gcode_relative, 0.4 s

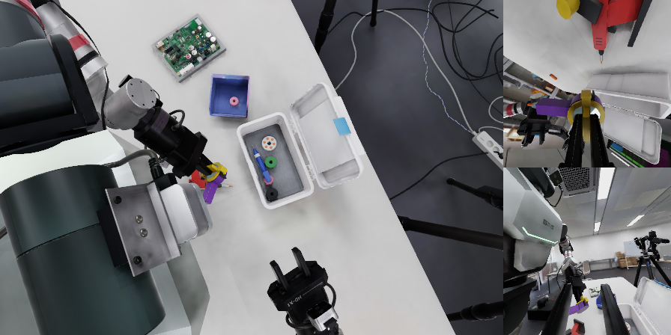R 208 -133 325, -2 91 42, 98 10 -15, 38. L 127 125 181, 39 -66 -64, 58 72 -39, 8. Camera 182 -23 918, 6 14 -99, 91 -40 0

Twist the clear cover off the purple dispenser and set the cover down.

T1 G91 G1 X-3.1 Y5.8 Z-2.2 A0.5 B5.0 C0.9 S38.5
T2 G91 G1 X0.0 Y0.0 Z0.0 A0.0 B0.0 C0.0 S0.0
